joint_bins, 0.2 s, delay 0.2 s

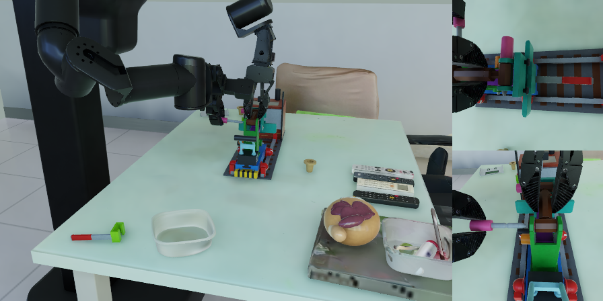R joints -27 -36 57 -106 -126 37 -44, 277 76 163, -3 69 -72, 3 -72 -69, 16. L joints -87 38 -106 -109 -132 -63 33, 375 128 167, -9 -12 -99, 99 5 -10, 19. Camera 648 -1114 556, -26 89 -37, 96 28 0

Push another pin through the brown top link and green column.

134 126 127 120 137 119 128 0 128 128 128 128 128 128 128 0
